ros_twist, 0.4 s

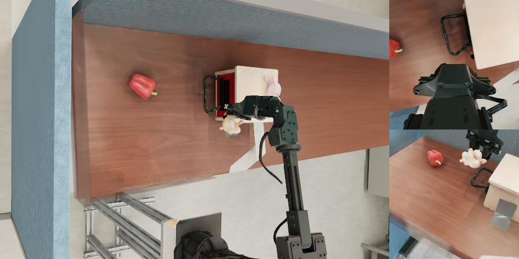R 363 -33 142, 1 -1 -100, -23 -97 1, 25. Camera 356 493 762, -5 -55 -83, 1 -83 55

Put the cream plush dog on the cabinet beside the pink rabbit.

twist: {linear: {x: 0.089, y: -0.115, z: 0.021}, angular: {x: 0.02, y: 0.01, z: 0.26}}
gripper: {position: 0.000}
